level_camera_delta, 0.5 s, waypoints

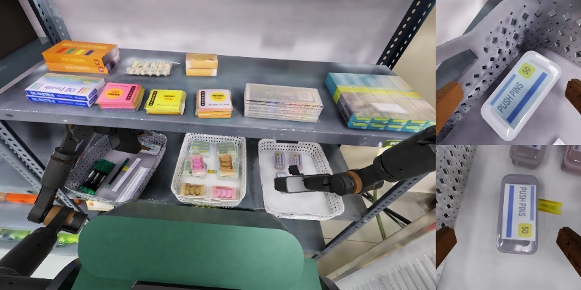R 268 629 423, -9 82 56, 99 3 12, 71. L -279 631 613, 51 75 42, 46 18 -87, 70. Camera 697, 3 72 69, 100 -4 0

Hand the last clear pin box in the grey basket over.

R501503498499500500501 L503535501496508512501
